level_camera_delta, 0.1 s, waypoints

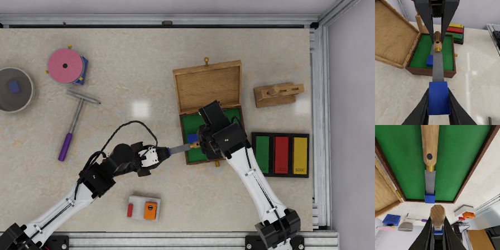R 57 1093 -5, -28 96 -8, 26 -1 -97, 20. L -66 1106 -37, 81 55 21, 26 -1 -97, 28. Camera 1230, 1 100 5, 100 -1 0

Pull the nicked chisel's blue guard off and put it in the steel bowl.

R545500510501504488480 L480521494493498509472
